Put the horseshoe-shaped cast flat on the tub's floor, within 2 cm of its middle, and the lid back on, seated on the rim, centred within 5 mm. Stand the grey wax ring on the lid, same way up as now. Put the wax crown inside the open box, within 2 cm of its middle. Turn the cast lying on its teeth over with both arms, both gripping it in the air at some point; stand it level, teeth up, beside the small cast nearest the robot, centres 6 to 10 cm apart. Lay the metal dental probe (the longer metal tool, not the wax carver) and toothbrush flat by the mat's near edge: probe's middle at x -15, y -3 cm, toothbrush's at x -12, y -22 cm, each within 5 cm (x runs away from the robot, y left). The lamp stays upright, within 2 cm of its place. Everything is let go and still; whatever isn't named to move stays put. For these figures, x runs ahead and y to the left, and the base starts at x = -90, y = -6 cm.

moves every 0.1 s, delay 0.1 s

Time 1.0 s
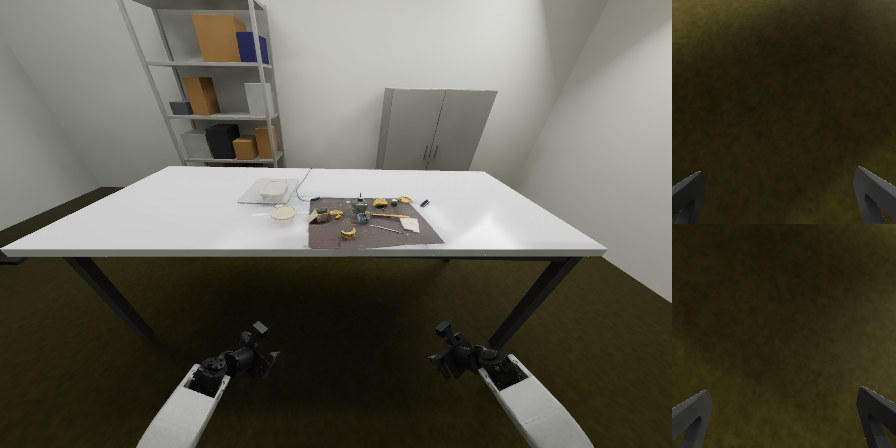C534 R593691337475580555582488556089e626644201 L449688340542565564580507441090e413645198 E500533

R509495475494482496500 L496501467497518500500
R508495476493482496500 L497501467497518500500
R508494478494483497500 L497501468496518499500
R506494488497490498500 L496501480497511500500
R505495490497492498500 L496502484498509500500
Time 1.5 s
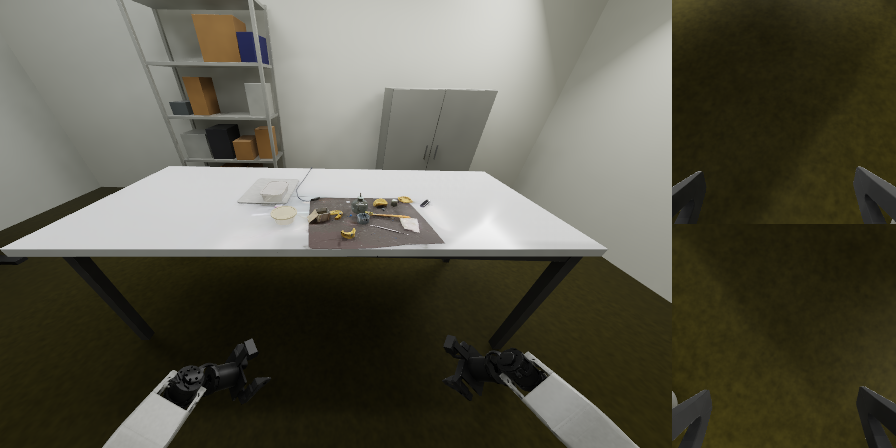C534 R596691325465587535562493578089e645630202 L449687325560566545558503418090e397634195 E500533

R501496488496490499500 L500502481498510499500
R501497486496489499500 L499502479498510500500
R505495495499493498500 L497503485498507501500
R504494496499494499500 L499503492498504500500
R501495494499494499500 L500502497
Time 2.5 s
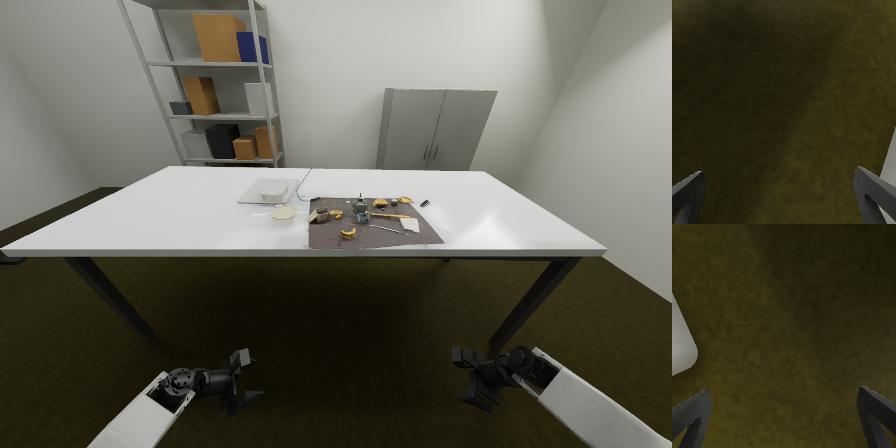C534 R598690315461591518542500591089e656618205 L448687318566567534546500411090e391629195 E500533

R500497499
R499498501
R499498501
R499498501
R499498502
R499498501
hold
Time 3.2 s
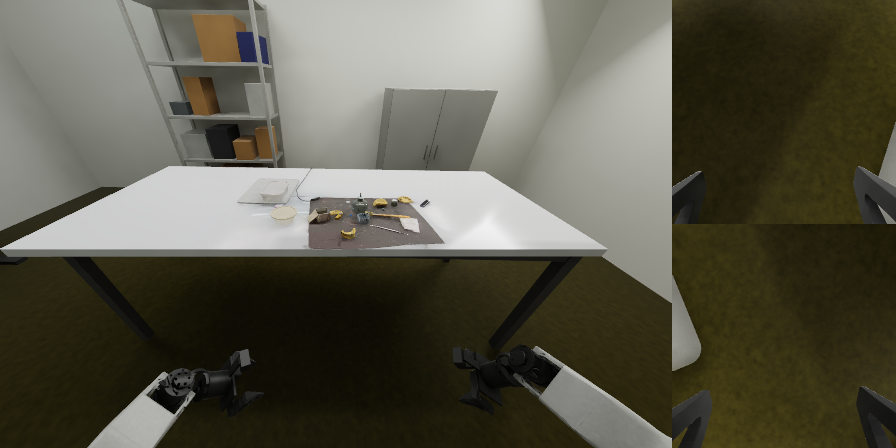C534 R599689314461591516540501592089e657617206 L448688317566567534545500411090e391629195 E500533

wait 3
R500493500e500493500 L500493500e500493499
R500486500e500486500 L500486500e500486499
R500483499e499480500 L499481500e501480499
R501479500e498477500 L499477501e502476499
R500477500e498476500 L500476501e502475499
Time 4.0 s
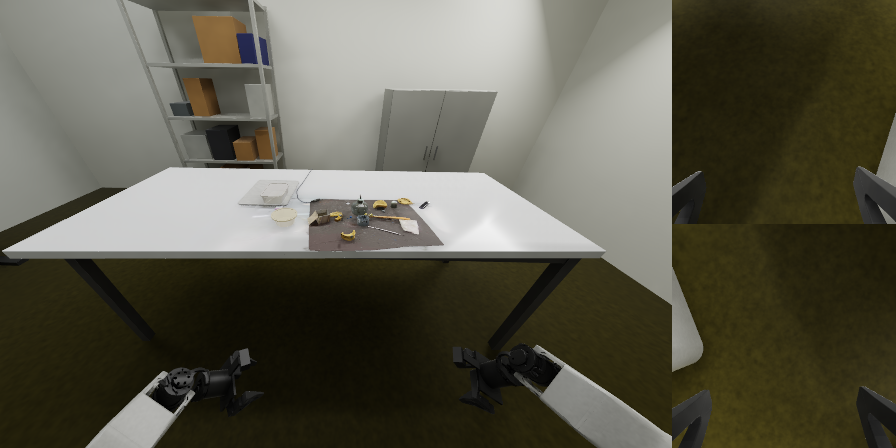C534 R598686313460591516538501592089e657614206 L448685316566567534546500411090e391627193 E500533

R500478500e499478500 L500477501e501477499
R500478501e499479500 L500477500e501478499
R500481500e498479500 L500478500e502478499
R500478500e498476499 L500477501e502475500
R500476500e499476500 L499476501e501476500
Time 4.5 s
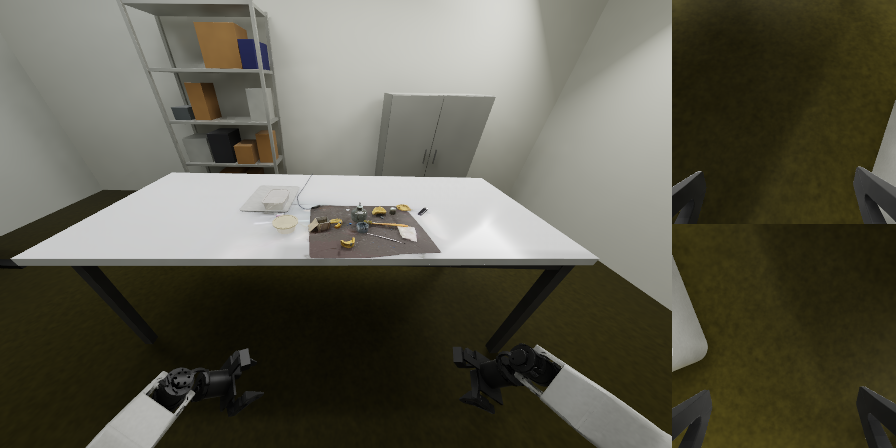C534 R594686312461591516539501592089e653615204 L444685315567567534545500411090e386627193 E500533

R500478501e499478500 L499477501e501477499
R500481500e498479500 L500479501e502478499
R500478500e498476499 L499477501e502475499
R500476501e498476500 L499476501e502475499
R500478500e499478500 L500476501e501477499
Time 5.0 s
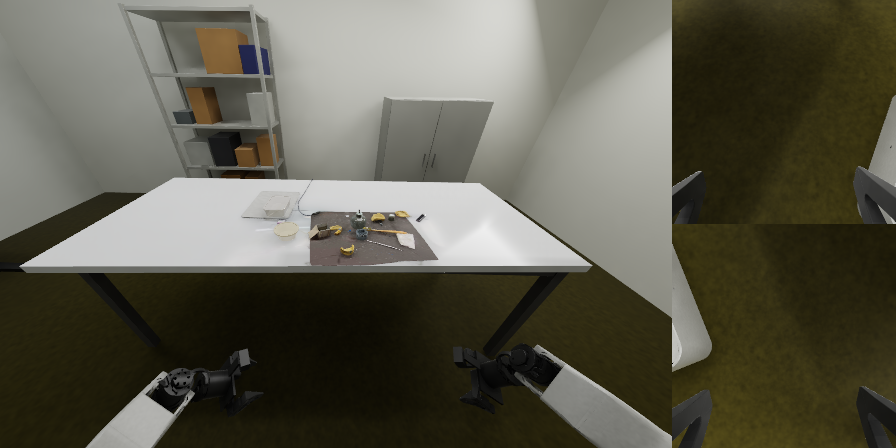C534 R590686314461591515538501593089e651614207 L440686316566567534546500411090e384627192 E500533

R499479500e499479500 L500477501e501478499
R500481499e498479500 L501479500e502478499
R500478500e498476500 L500477501e502475499
R500477500e499477500 L499475501e501475499
R500478500e499478500 L500477500e501477499
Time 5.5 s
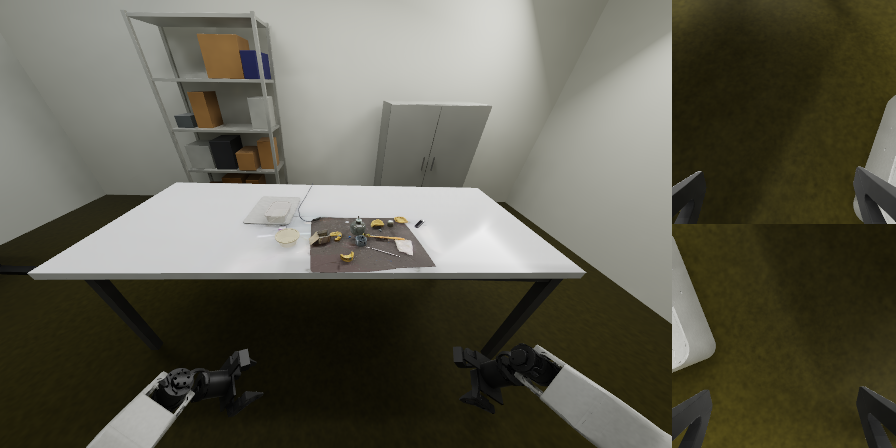C534 R596688315460591515538501593089e656616208 L445687316566567534546500411090e389628193 E500533

R500481500e498479499 L500479500e502478499
R500478500e498476500 L499477501e502475500
R500477500e498476500 L499476501e502476500
R500478500e499478500 L500476501e501477499
R500481500e498479499 L501478501e502478499
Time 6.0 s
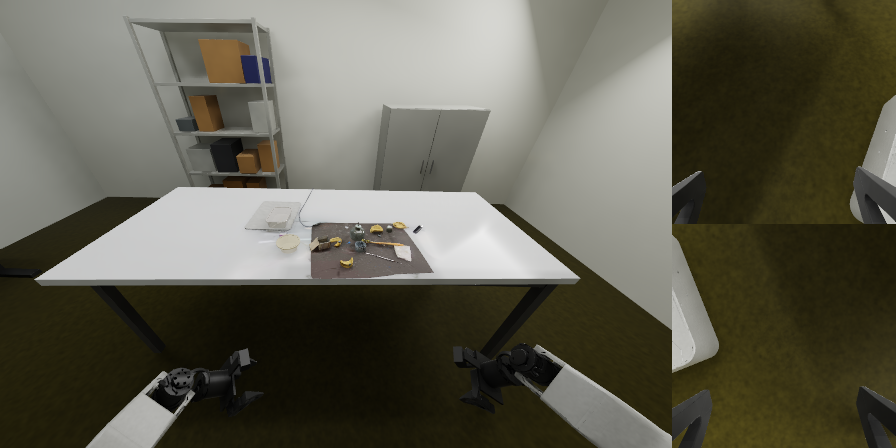C534 R595684321460591515538501593089e655612213 L445683322566567534546500411090e389624199 E500533

R500478500e497476499 L499477501e502475500
R500476500e498476499 L499476501e502475499
R499478500e499478500 L500477500e501477499
R499479500e499479500 L500477500e501478499
R500481500e498479499 L500478501e502478500
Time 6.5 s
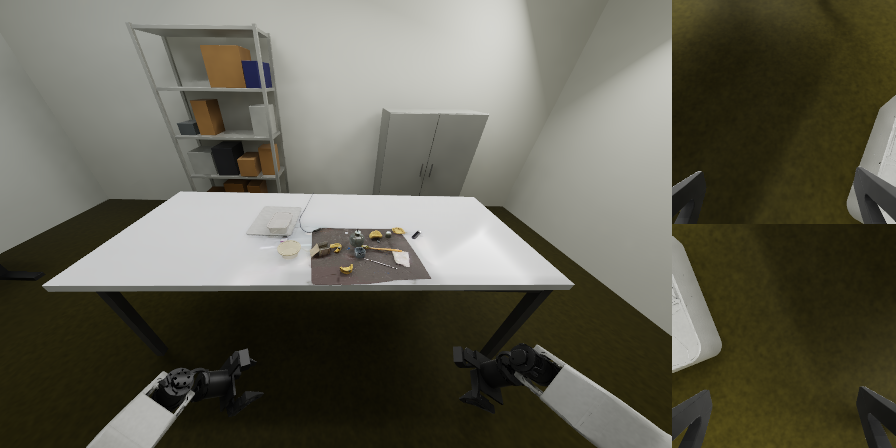C534 R596684315461591516538501593089e656613208 L446683317566567534546500411090e390625193 E500533

R500478500e498476499 L500477501e502475500
R500476500e499476500 L499476501e501475500
R500478500e499478500 L500477501e501477499
R500481499e498478499 L500479501e502478499
R500478499e498476499 L499476501e503475499
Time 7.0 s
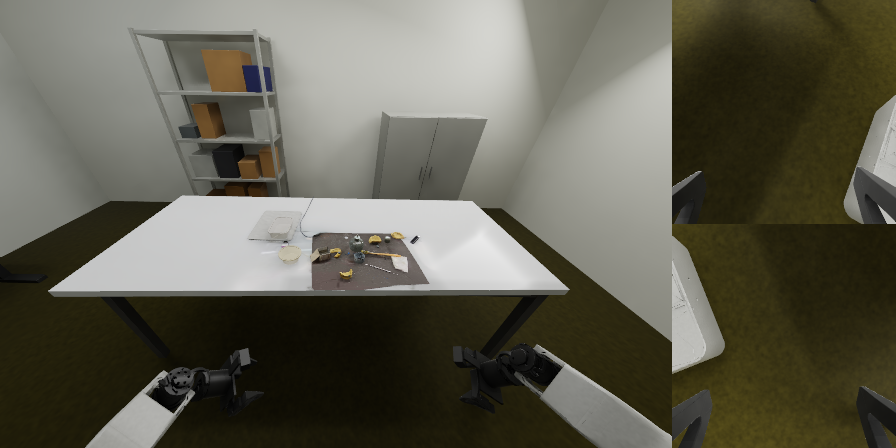C533 R593685319461591516539501592089e652614210 L443684322567567533545500411090e385626200 E500533

R500476500e498476500 L499475501e502475499
R500478500e499478500 L501476501e501477499
R499479500e499479500 L500477501e501478499
R500481500e498479500 L500479501e502478499
R500478500e498476500 L500477501e502475500
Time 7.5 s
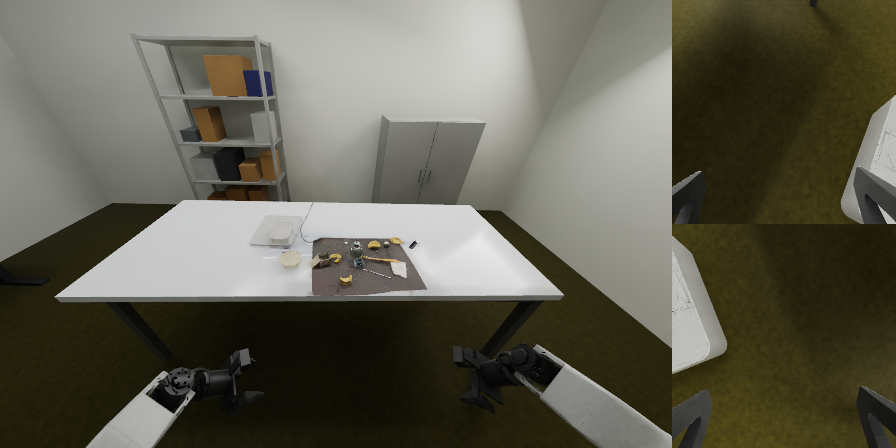C533 R594679317460591516537500593089e654608210 L444678318566567534546500411090e388620195 E500533

R500477500e499476500 L499476501e501475499
R500479500e499478500 L500477500e501477499
R500479500e499479500 L500477501e501478499
R500480500e498479499 L500479501e502478499
R500478499e498476499 L499477501e502475499
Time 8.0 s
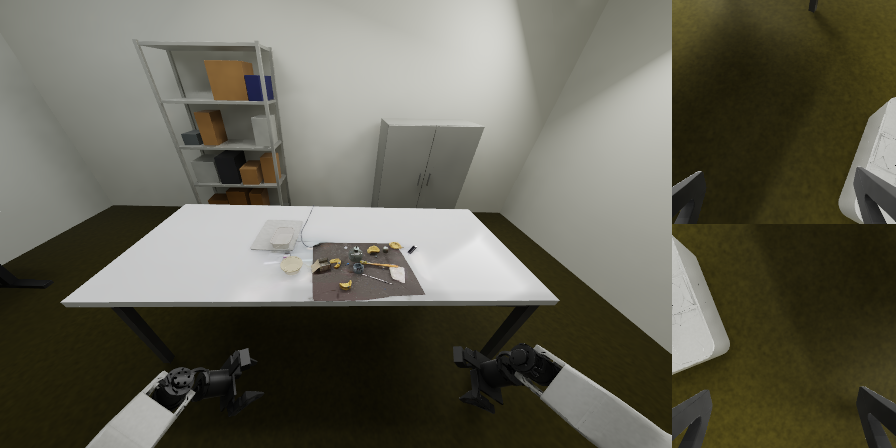C534 R594681314460591516538501593089e653609207 L443680316566567534546500411090e387622193 E500533

R500477500e498476499 L499476501e501475499
R499478500e499478500 L500476501e501477499
R500481499e498478499 L500478501e502477499
R500478499e498476499 L500476501e503475499
R500477500e498476499 L499476501e502475499
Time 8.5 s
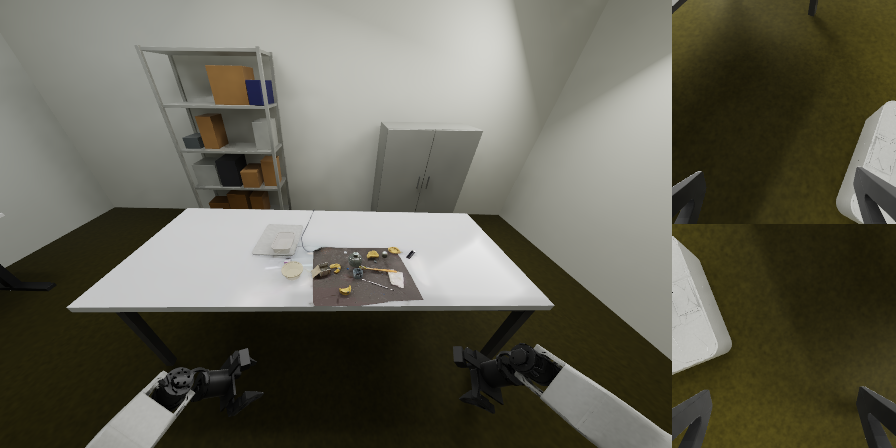C534 R595684317461591515537500593089e655613209 L444684317566567534546500411090e388626194 E500533

R500478500e499478500 L500477501e501477499
R500479500e499479500 L500478501e501478499
R500481500e498479500 L500479500e502477499
R500478500e498476500 L499476501e502475499
R500477500e498476500 L499475501e501475499
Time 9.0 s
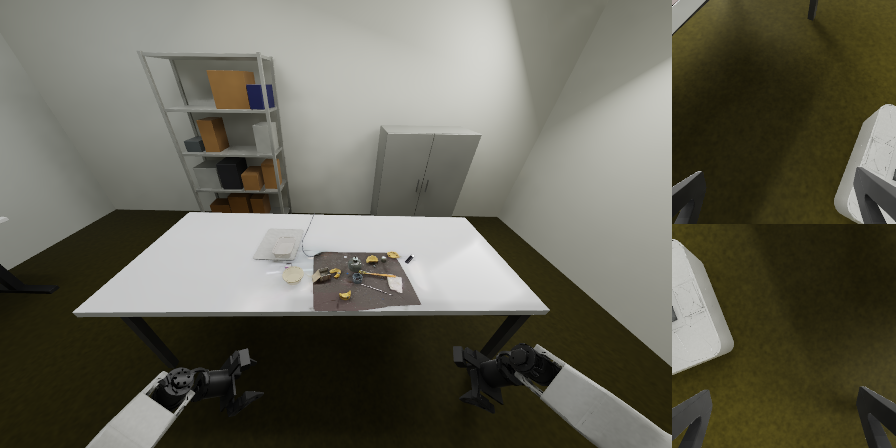C534 R594684315461591516538500593089e654613208 L443683317566567534546500411090e387625194 E500533

R500479500e499478500 L500477501e501477499
R500481500e498478499 L500479501e502477499
R500484500e497482499 L499483501e503481499
R499490500e498489499 L499488501e502488499
R500497500e498496499 L500495501e502495499
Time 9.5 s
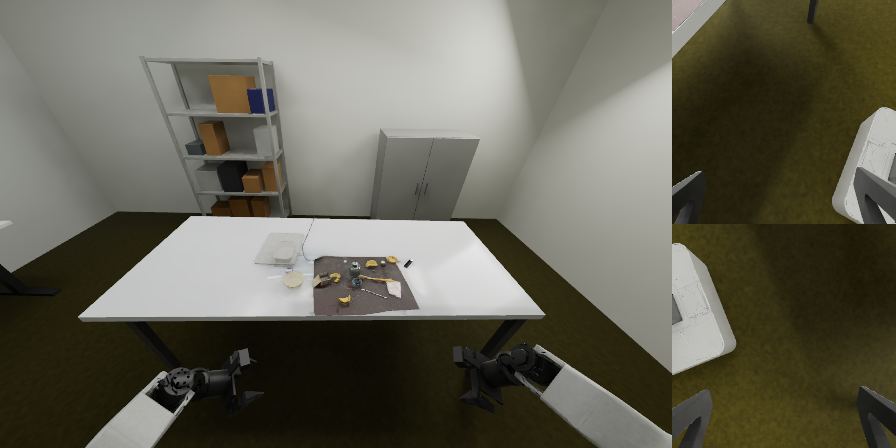C534 R594686316460591516538501593089e654615209 L444686318566567534546500411090e387627195 E500533

Re498498499 L500498501e502498500
Re498498499 L500498501e502498500
Re498498499 L500498501e502498499
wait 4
R500492500e500491500 L500492500e501492499
R500485500e500484500 L500485500e500485499
R501478500e500479500 L500479500e500479500
R501478500e499477500 L499477501e501477500
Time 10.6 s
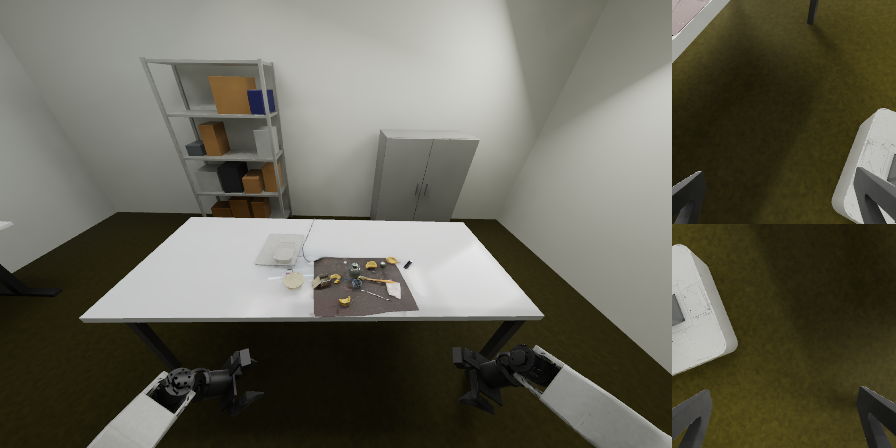C534 R596685312460591515538501593089e656613205 L446683314566567534546500411090e390625191 E500533

R501476501e499474500 L499477500e501474500
R501475501e500475500 L499477500e500475500
R501476501e500476500 L499477500e500476500
R501482500e499480500 L500482500e501480500
R501486501e499485500 L499487500e502485500
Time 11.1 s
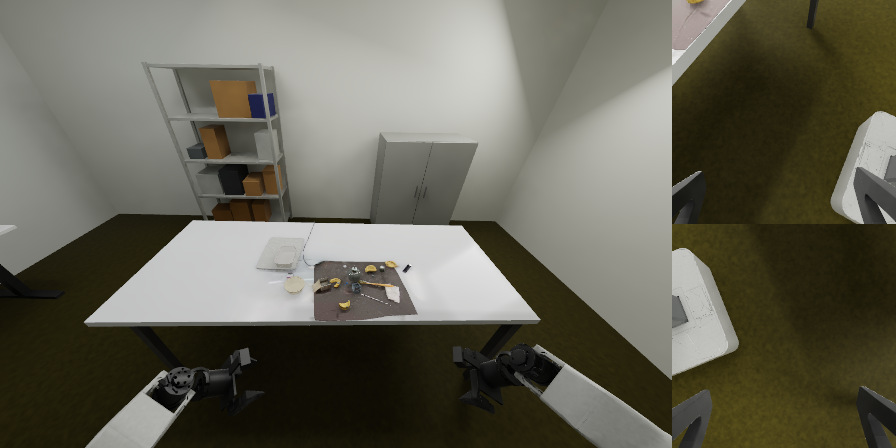C534 R592684312461591516538501592089e652613205 L442682315566567534546500411090e385625192 E500533

R500491501e500492500 L499492501e501492500
R500497500e500497500 L500497500e500497499
Re500499500 Le500498499
Re500499500 Le500498499
R500498501
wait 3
E500678
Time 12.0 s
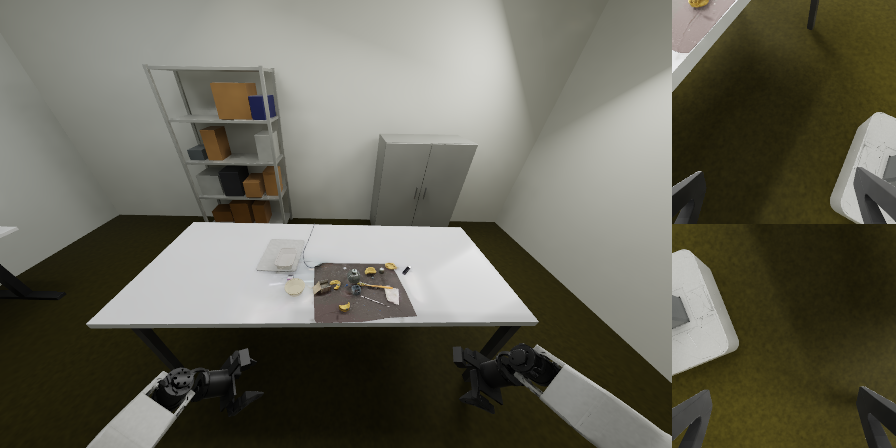C534 R595685315461591515538501593089e656614208 L445684316566567535547500411090e390626193 E500537

E500678
E500633
E500559
E500511
hold
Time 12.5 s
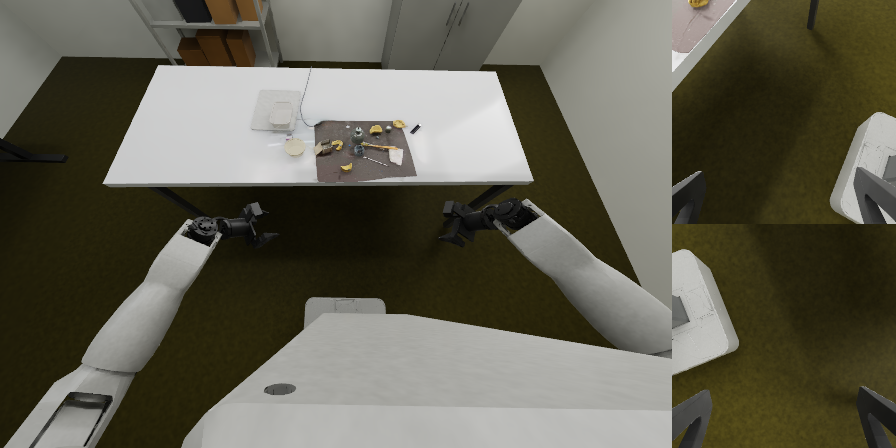C569 R594676310461591516539501592089e653604202 L444675313566567534545500411090e387617191 E500569

hold
B505501500
B510502500
B514502500
B518503500
B519504500
B519504500
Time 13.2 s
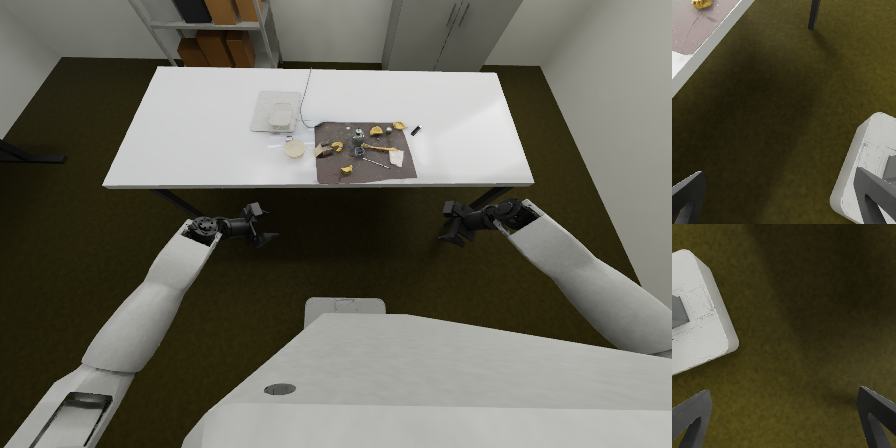C570 R596677313461591516538501592089e656605205 L446676315566567534546500411090e390618192 E500569

B519504500
B519504500
B519504500
B519504500
B520504500
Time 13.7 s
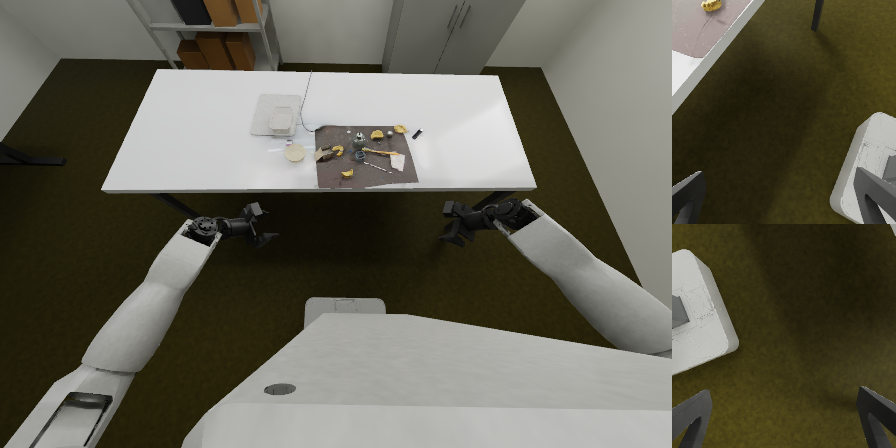C569 R596674317461591516539501592089e655602209 L446673319566567534546500411090e389615197 E500569

B520504500
B520504500
B519504501
B519504501
B519504500
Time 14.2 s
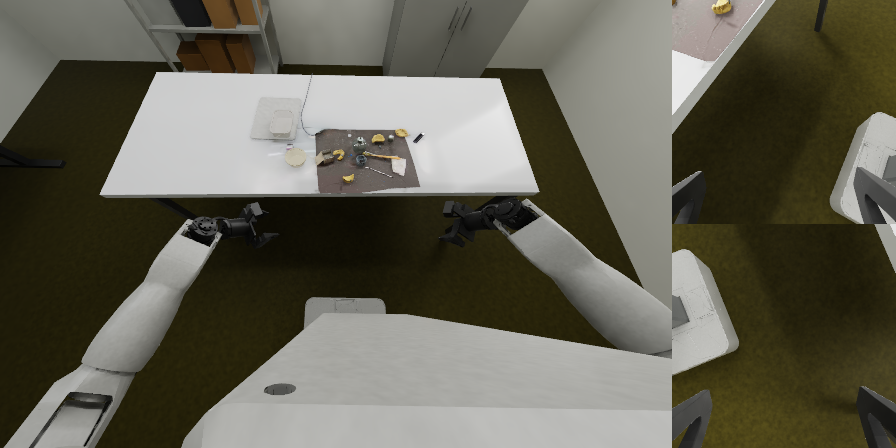C570 R598677316461591516539501592089e657606208 L448677319566567534546500411090e391618196 E500569

B519504500
B519504500
B519504500
B519504500
B519504500
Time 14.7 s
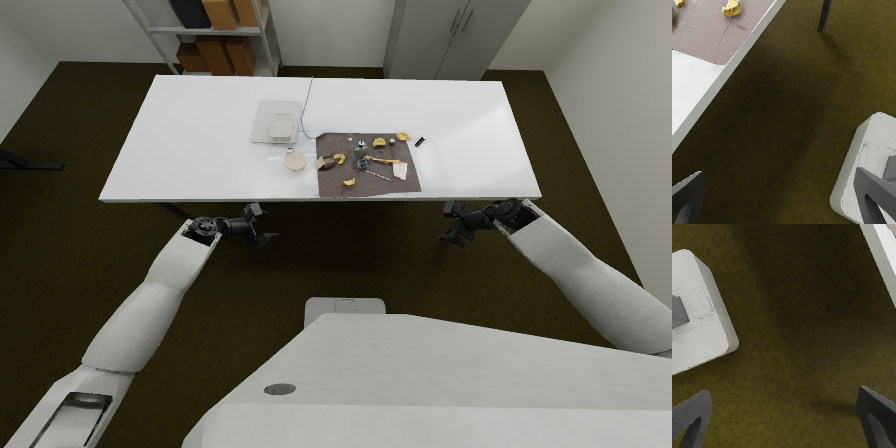C570 R594678315461591516538501592089e654607208 L444677318566567534546500411090e388619194 E500569

B520505500
B520505500
B520505500
B519504500
B519504500
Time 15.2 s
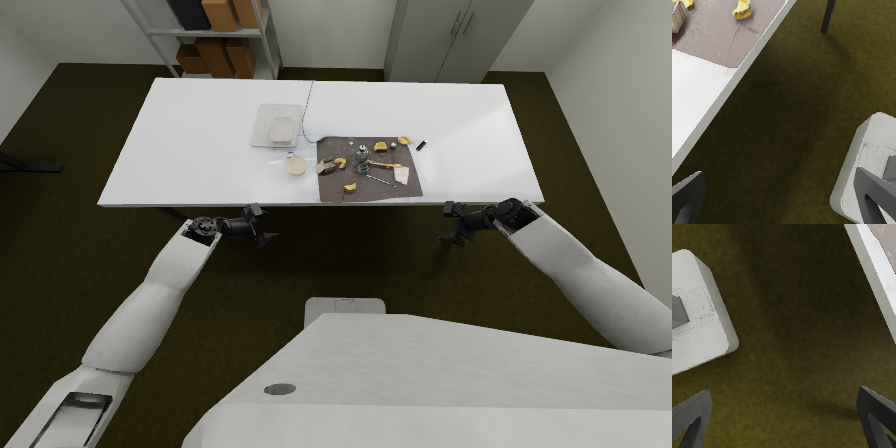C569 R594676313461591516538501592089e653604206 L444675316566567534546500411090e387616193 E500569

B519504500
B519504500
B519504500
B519504500
B519504500
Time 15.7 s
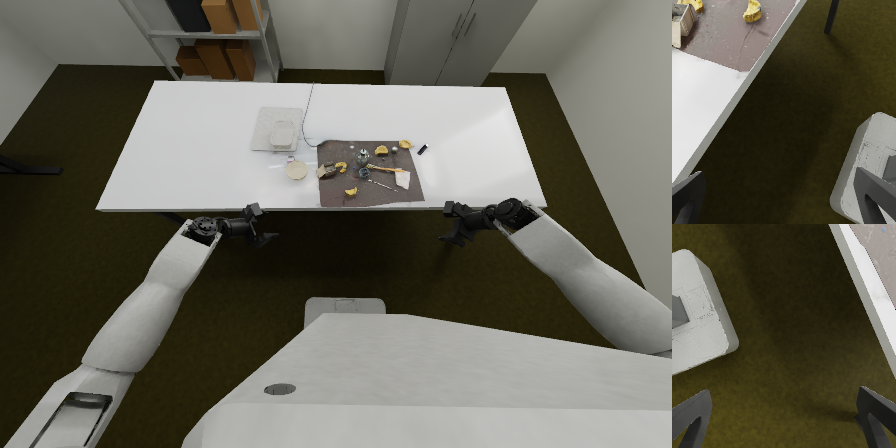C569 R594676314461591516538501592089e654605207 L444675316566567534546500411090e388617193 E500569

B519504500
B520504500
B520504500
B520504500
B519504500
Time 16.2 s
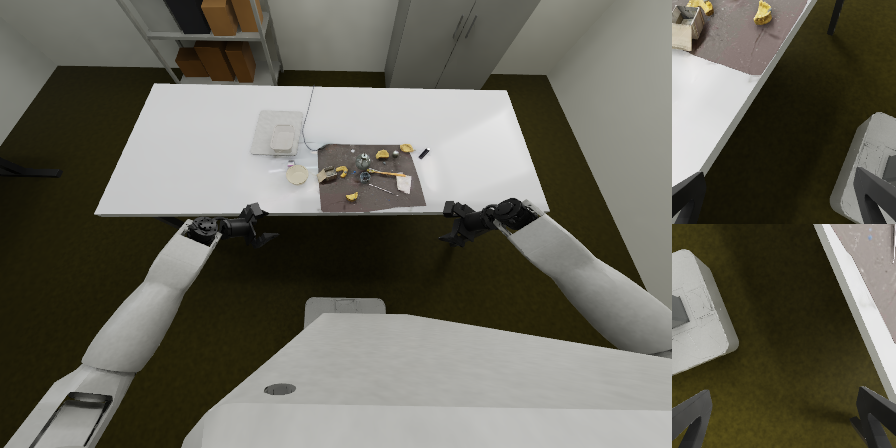C570 R596676316461591516539501592089e654604208 L445675319566567533545500411090e388617197 E500569

B519504500
B519504500
B519504500
B519504500
B519504500
